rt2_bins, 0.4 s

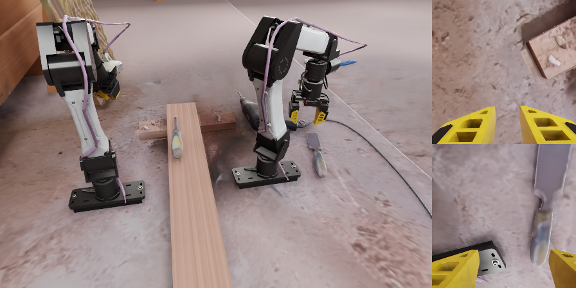R 101 -386 127, -5 3 -100, -32 -95 -1, 57. L 315 222 168, 32 -16 -93, -43 -90 1, 20. Camera -666 57 632, 80 -16 -58, -20 -98 0

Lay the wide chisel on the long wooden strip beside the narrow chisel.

0 104 118 123 127 126 125 98 128 128 128 128 128 128 198
